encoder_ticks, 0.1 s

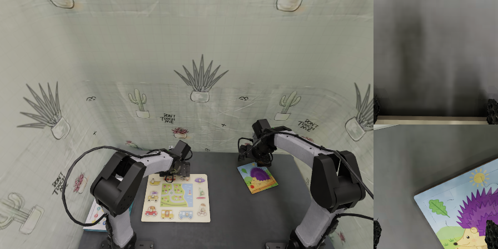R joints 12 105 75 -51 -9 23, 355 -208 73, 12 18 -98, -18 -96 -20, 94. L joints -31 104 58 -27 -11 -30, 330 144 15, 33 0 -94, 0 -100 0, 94. Camera -106 79 825, 68 1 -73, 1 -100 -1
2184,3240,2905,1465,1944,2312,94,1691,3233,2713,1738,1928,1708,94

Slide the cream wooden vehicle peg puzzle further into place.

2175,3254,2904,1548,1980,2149,94,1698,3187,2765,1603,1955,1723,94
